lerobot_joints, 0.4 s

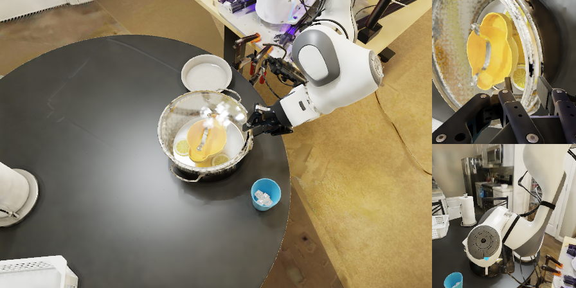R joints 30 20 19 -129 -61 126 55, 419 295 137, 42 -45 -78, -52 58 -62, 35. Camera 768 547 904, -29 -33 -90, -74 67 0
{"j1.pos": 29.6, "j2.pos": 19.5, "j3.pos": 19.5, "j4.pos": -129.2, "j5.pos": -61.0, "j6.pos": 126.2, "j7.pos": 54.7, "grip.pos": 39}

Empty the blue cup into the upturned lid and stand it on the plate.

{"j1.pos": 31.8, "j2.pos": 20.6, "j3.pos": 19.9, "j4.pos": -129.1, "j5.pos": -61.2, "j6.pos": 123.8, "j7.pos": 56.4, "grip.pos": 39}
